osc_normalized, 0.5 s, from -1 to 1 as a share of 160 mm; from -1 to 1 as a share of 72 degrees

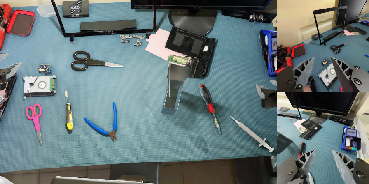R 342 -372 137, 61 24 -75, 36 -93 -1, 43. L 362 364 146, 68 -41 -61, -52 -85 -1, 47. Camera 103 -21 807, 28 2 -96, 7 -100 0

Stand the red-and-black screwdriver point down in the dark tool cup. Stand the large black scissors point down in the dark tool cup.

[-0.082, 0.504, -0.296, -0.145, 0.367, -0.023, -0.09, 0.173, -0.510, -0.156, 0.058, 0.039, -0.345, -0.19]
